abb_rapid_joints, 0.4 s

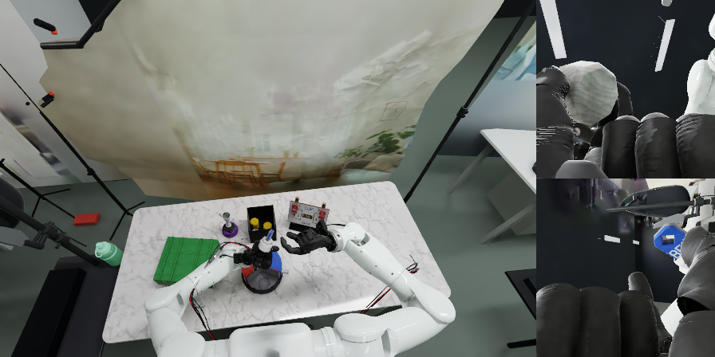R joints -59 -22 50 -112 -93 9 -74, 348 -88 469, 43 88 -21, 58 -45 -68, 48, tips -6 -107 205, -4 -169 203, -9 -122 125, 3 -126 100, 12 -120 79. L joints 43 -57 -10 -81 -106 29 -72, 332 -7 419, 9 -13 99, -61 -79 -5, 44, tips -30 112 221, -23 165 202, -22 124 120, -8 125 110, 5 126 101. Camera -46 -7 1296, 62 -4 -78, -10 -99 -3
T_ROB_R: MoveAbsJ [-59.2,-21.5,50.1,-111.7,-92.9,9.5,-73.9], vmax, fine, tool0;
T_ROB_R: g_MoveTo 47.7;
T_ROB_R: Set_thumb [-6.0,-107.1,204.6];
T_ROB_R: Set_index [-4.3,-169.1,203.1];
T_ROB_R: Set_middle [-9.4,-121.7,125.3];
T_ROB_R: Set_ring [2.8,-126.1,100.2];
T_ROB_R: Set_little [11.7,-120.5,79.1];
T_ROB_L: MoveAbsJ [42.8,-57.4,-10.2,-81.5,-106.0,29.4,-72.3], vmax, fine, tool0;
T_ROB_L: g_MoveTo 44.0;
T_ROB_L: Set_thumb [-30.3,111.7,220.8];
T_ROB_L: Set_index [-23.3,164.6,202.3];
T_ROB_L: Set_middle [-22.1,124.4,120.2];
T_ROB_L: Set_ring [-8.0,125.4,110.4];
T_ROB_L: Set_little [4.6,126.0,101.5];

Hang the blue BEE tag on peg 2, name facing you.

T_ROB_R: MoveAbsJ [-57.4,-24.6,49.3,-111.2,-95.7,9.1,-73.6], vmax, fine, tool0;
T_ROB_R: g_MoveTo 46.9;
T_ROB_R: Set_thumb [-6.0,-107.0,204.7];
T_ROB_L: MoveAbsJ [42.8,-57.5,-10.2,-81.3,-106.1,29.4,-72.3], vmax, fine, tool0;
T_ROB_L: g_MoveTo 30.1;
T_ROB_L: Set_thumb [-30.5,111.9,220.7];
T_ROB_L: Set_index [-23.4,164.7,202.4];
